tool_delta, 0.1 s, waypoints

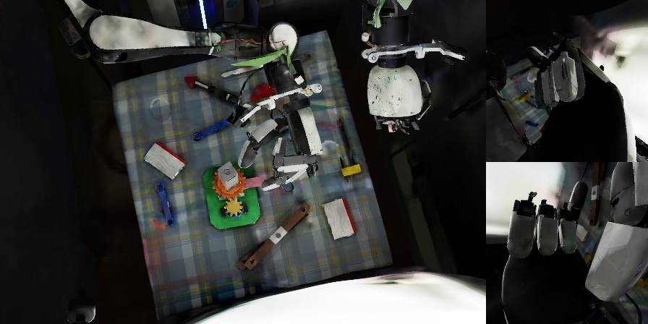R 26 959 171, -50 74 -45, -67 -1 74, 38, tips 39 107 73, 40 45 78, 22 77 8, 37 76 -6, 51 75 -20. L 304 972 317, 0 100 8, 5 8 -100, 29, tips 45 -97 68, 42 -40 69, 27 -70 9, 41 -69 -5, 55 -66 -17. Camera 1104, 0 98 20, 100 0 0

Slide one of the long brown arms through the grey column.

R536528494490515511507t500500500i500500500 L500501500500499500505t500501500i500499500
